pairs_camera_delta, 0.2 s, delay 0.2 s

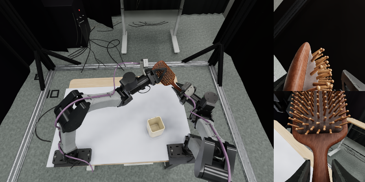R 206 -24 790, -67 -62 41, 69 -72 5, 26. L 123 -106 741, 84 -53 10, 24 19 -95, 57. Camera 887, -1 -53 -85

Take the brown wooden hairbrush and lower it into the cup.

R: position x=+0 y=+0 z=-1 rotation rx=+0.2 ry=+0.0 rz=-0.1 grip=-26 | L: position x=+3 y=+4 z=+9 rotation rx=-1.4 ry=-2.0 rz=+0.4 grip=-57
